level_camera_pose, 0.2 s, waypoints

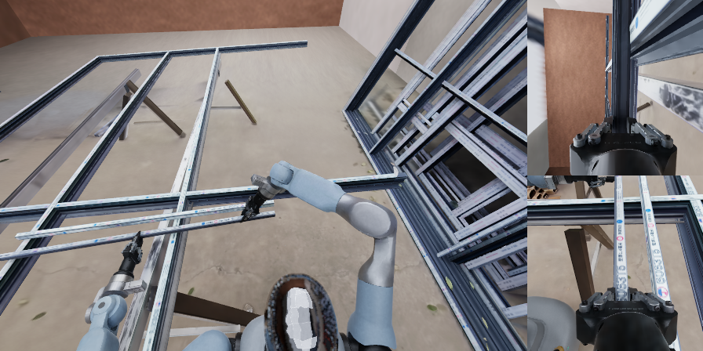R -118 824 540, -59 79 -17, -16 9 98, 21. L -546 828 473, -9 9 99, 3 100 -9, 23. Camera 1669, -2 71 70, 100 2 0
R470706385441579483484509598021 L364707368491509599503600491023

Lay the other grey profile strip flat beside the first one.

R470706385440578484484508598000 L365707368491509599503600491046
